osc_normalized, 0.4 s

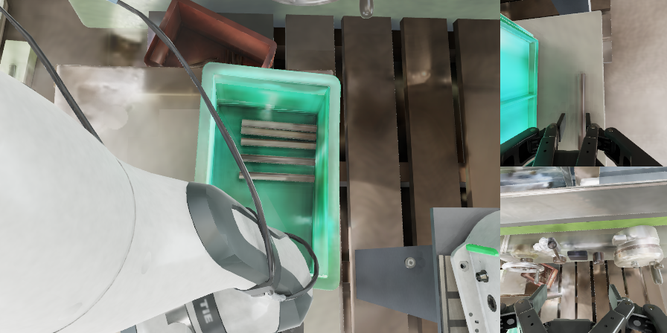R 346 -493 467, 49 2 -87, -4 -100 -4, 89. L -100 -23 26, 12 -9 -99, -99 5 -12, 33. Camera 1 -7 809, 18 -5 -98, 0 -100 5

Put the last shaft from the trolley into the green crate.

[0.000, 0.000, 0.000, 0.000, 0.000, 0.000, -1.00, 0.013, 0.011, -0.011, 0.000, 0.000, 0.000, 0.25]
